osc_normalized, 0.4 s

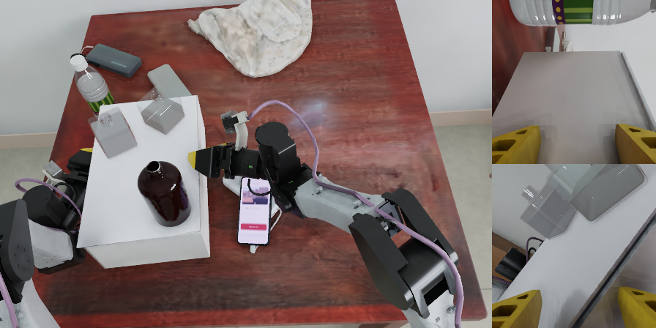R 432 139 171, 25 96 -12, 62 -25 -74, 55. L 462 382 108, 97 -24 -8, 9 0 100, 53. Camera 4 -14 847, 51 7 -86, 3 -100 -6

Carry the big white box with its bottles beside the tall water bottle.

[-0.001, -0.001, -0.043, -0.012, 0.018, -0.001, -0.13, -0.002, -0.003, -0.050, -0.011, 0.020, 0.003, -0.17]
